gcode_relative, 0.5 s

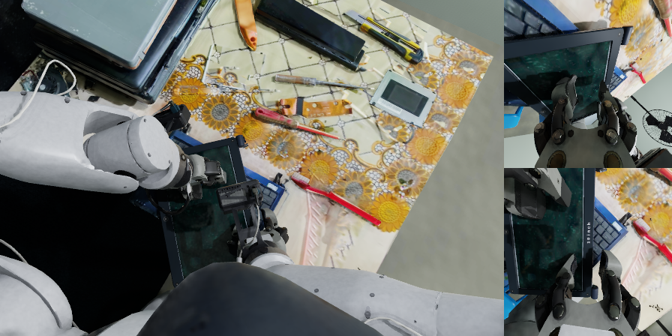R 282 92 45, 41 43 -80, 72 -69 0, 42. L 310 198 53, 26 -28 -93, 63 -68 38, 38. Camera 179 30 843, 23 14 -96, 52 -85 0

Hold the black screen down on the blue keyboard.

T1 G91 G1 X0.5 Y-0.4 Z-2.7 A-0.1 B0.2 C-0.3 S42.2
T2 G91 G1 X1.8 Y-2.6 Z3.9 A0.0 B0.0 C0.0 S36.5
